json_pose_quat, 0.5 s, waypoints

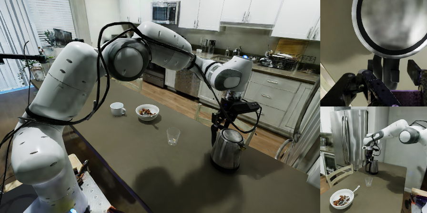R 669 -248 165, -2 1 -100, -91 41 3, 55. Camera -9 -469 641, 63 60 -49, 70 -71 3
{"arm": {"position": [0.669, -0.248, 0.165], "rotation": [0.006, 0.542, -0.840, -0.013], "gripper": 0.055}}

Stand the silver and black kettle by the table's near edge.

{"arm": {"position": [0.670, -0.248, 0.141], "rotation": [0.000, 0.530, -0.848, -0.001], "gripper": 0.052}}
